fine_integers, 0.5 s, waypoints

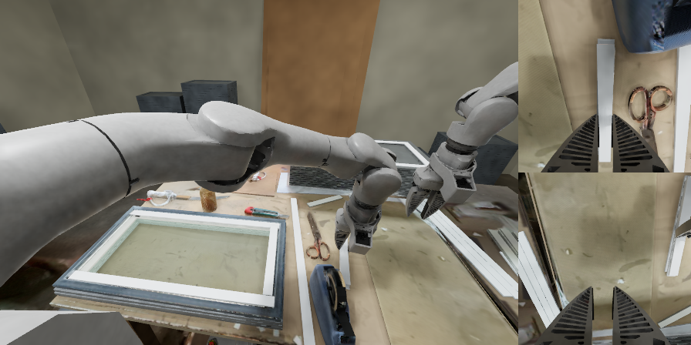R 262 -450 131, 17 -5 -98, 26 96 -1, 33. L 221 -235 29, 25 -7 -97, 27 96 1, 22. Base. Camera -234 28 573, 86 1 -51, 1 -100 -1
26218,-45006,13080,3922,29428,-425,3270,22116,-23497,2937,4003,28503,-439,2174,0,0,0

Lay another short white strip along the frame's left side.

26217,-45011,13074,3945,29413,-435,3362,22011,-23486,2823,4017,28583,-455,3674,0,25,-2
